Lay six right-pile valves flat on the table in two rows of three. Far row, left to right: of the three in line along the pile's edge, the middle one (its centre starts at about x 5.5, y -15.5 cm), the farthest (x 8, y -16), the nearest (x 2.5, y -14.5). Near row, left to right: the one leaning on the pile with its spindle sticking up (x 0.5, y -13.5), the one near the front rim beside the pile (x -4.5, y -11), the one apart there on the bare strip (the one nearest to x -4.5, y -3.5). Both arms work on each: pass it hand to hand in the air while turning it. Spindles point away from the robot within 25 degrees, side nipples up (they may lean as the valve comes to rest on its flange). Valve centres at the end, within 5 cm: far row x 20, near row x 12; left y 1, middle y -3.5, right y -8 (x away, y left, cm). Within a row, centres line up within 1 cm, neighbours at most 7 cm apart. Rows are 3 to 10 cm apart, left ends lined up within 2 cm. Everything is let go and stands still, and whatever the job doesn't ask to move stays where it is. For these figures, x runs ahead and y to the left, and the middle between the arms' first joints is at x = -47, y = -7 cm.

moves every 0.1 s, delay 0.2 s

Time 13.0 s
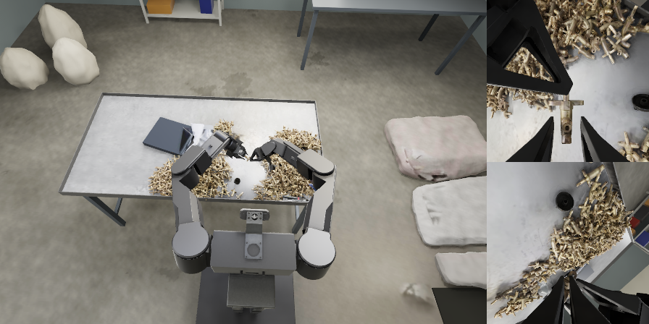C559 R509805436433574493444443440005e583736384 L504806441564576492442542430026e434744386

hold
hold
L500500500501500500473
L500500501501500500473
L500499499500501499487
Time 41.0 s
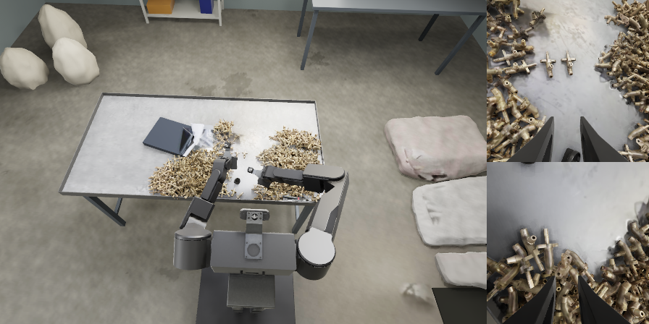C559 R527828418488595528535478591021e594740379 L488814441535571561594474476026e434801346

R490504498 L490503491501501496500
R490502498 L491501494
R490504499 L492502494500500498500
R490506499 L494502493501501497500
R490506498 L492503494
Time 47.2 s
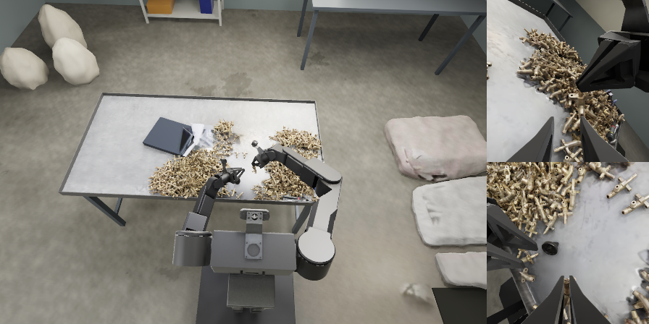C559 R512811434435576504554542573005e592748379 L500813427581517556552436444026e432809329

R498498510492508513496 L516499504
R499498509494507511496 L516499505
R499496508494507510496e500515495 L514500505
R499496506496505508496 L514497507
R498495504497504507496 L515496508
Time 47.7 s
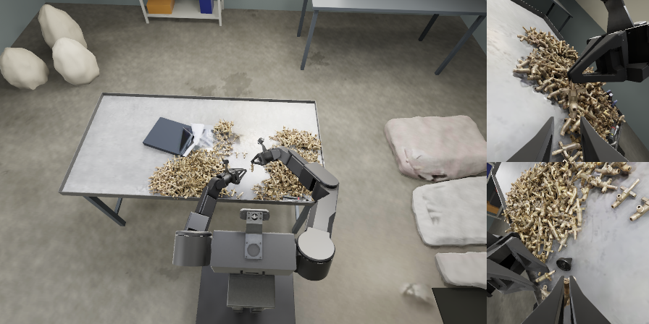C559 R511811437420560504550563559005e591755377 L503815427581517556552435444026e434809329

R499495504498502504496 L514497506
R499494504499501503496 L512497504
R499495504 L509496503
R498495503 L508495503
R498496502 L509495503
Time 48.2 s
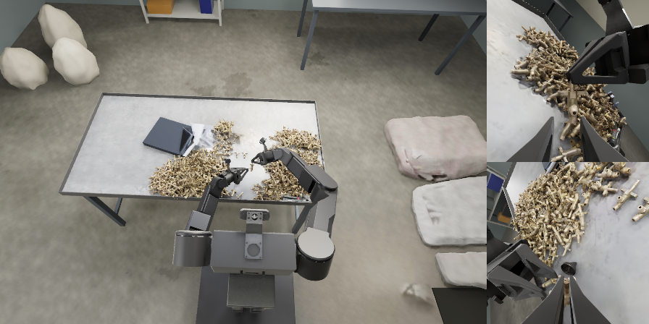C559 R511811438417556505549567556005e591758376 L505815428581517556552435444026e435809331

R498495502 L508495503
R499497502 L507496502
R500498501 L503499500
hold
hold
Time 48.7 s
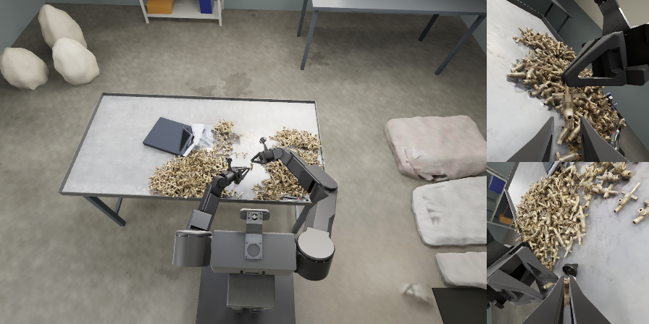C559 R511810438417555505548568556005e591758376 L507814429582516556552436443026e436809332

hold
L502500500
L504500500
L507500502
L509501504
L508501506
L507501506
L505501506
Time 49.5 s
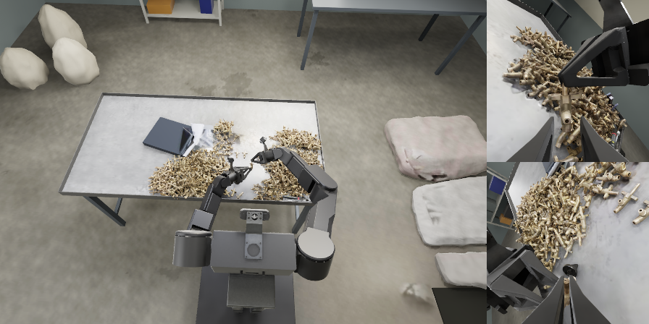C559 R511810439417555505548568556005e591758376 L510815430582516556552436443026e438809333

L505501505
L506500505
L504500503
L503500502
L501500502
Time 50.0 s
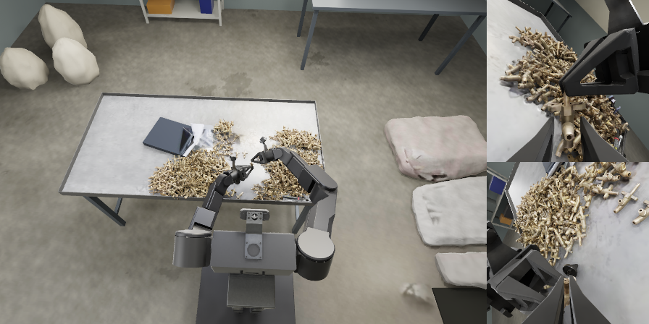C559 R511810439417555505548568556005e591758376 L513815432581517556552436444026e440809335

hold
L501498501
L501499500501500499474
L500499500501500499474
L500500500500500500487
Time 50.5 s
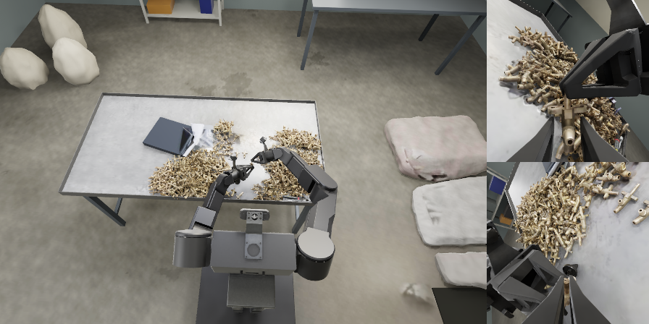C559 R511810439417555505548568556005e591758376 L513815433581516556552436443013e440808336

L500500500500500500488
L500500500500500500488
L500499500500500500488
R500500501500500500514
R500500501500500500514
R500500500500500500512
hold
R504496500
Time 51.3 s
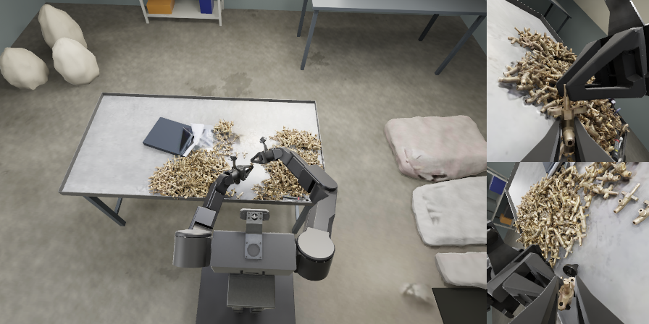C559 R511810439417555505548568556017e591758376 L513815432581516556551436443012e440808336

R510493500
R516489500501501499500 L499500501
R524487500501502498500 L498500501499499501490
R523488497501503493500 L493500505496497505490
R517488495502504489500 L489499508495496508490
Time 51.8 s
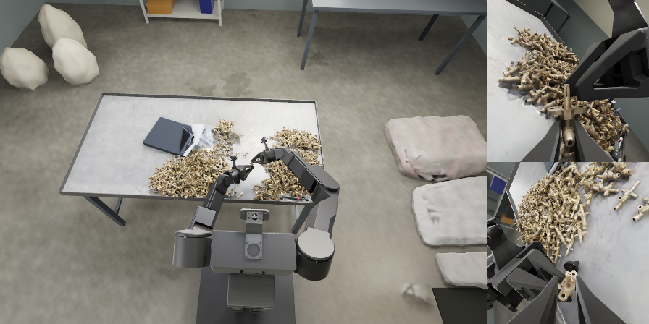C559 R516809437418557506551568553017e596755374 L512817433580520556554435446012e440808337

R509486489503503486500 L485493511496496510490
R506491486502504484500 L481492514495495512490
R505497483502504483500 L478493515495494513490
R506501483502504483500 L478497514495494513490
R506506484502504483500e503494500 L476504514494494514490
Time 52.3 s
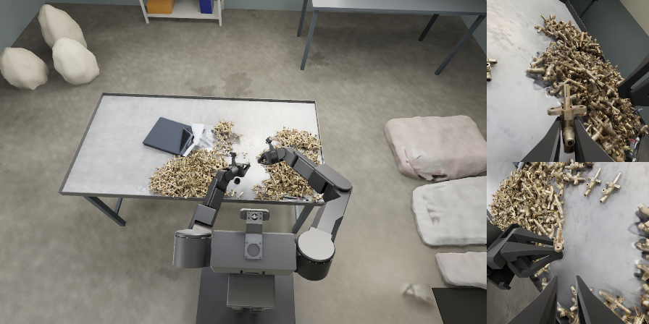C559 R522808434436575514572554544017e603750372 L507818438570541558569441458012e440807339

R508510486502504483500e499498501 L476508514493494514490
R506514485500505485500 L476511514493494514490
R504518484500505483500 L476514513493494514490
R502518485500504483500 L476518511491493515490
R495514487500503484500 L477519510491493515490
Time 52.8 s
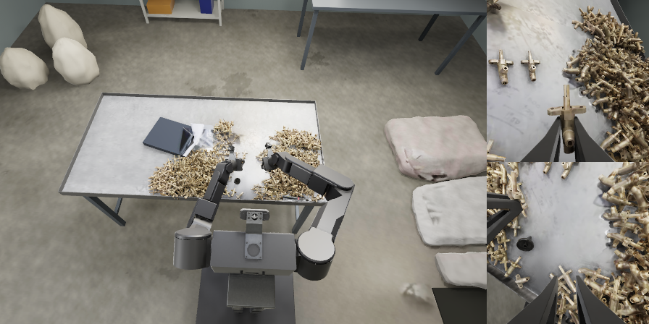C559 R529817428468592521592525529017e601748374 L498822445549565558587457475012e441802347

R496511491501504483500 L481516510492494514490
R497511493501504483500 L484516509491494514490
R497510494501504483500 L487515507491494513490
R498509496502504483500 L492513506491494513490
R499507500502505483500 L496512504491495513490
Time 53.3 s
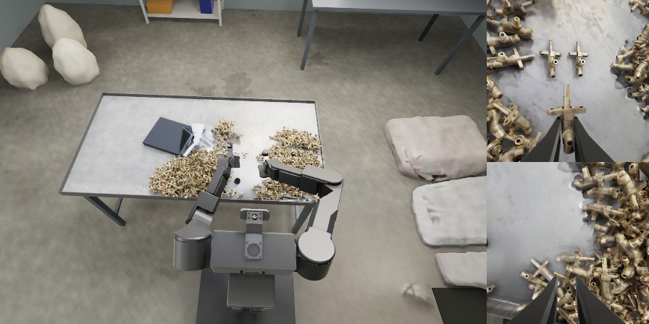C559 R530826422499598520598497518017e589748379 L488830449522583552597479492012e443797356

R502505502501506482500 L496511504491495513490
R502504505502504486500 L497511503492495512490
R501503508503502490500e477501504 L499511502493496509490
R504502507502502494500 L500509500496498505490
R503505504501501497500 L499508500498499503490
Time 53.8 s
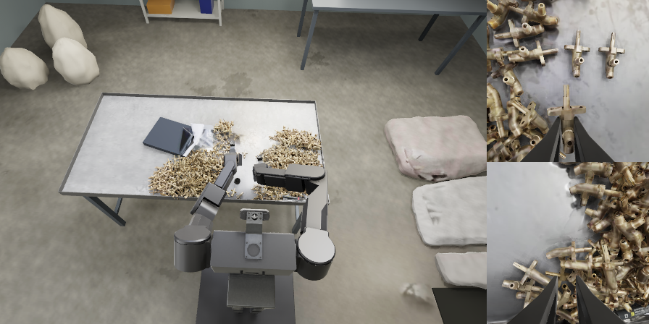C559 R531829422522595520596475510017e576747384 L487834451502591542600497502012e448792362

R502507501 L497508500
R501509500 L499507500
R501511498 L502506501
R501512498 L502506501
R500510498 L501505500
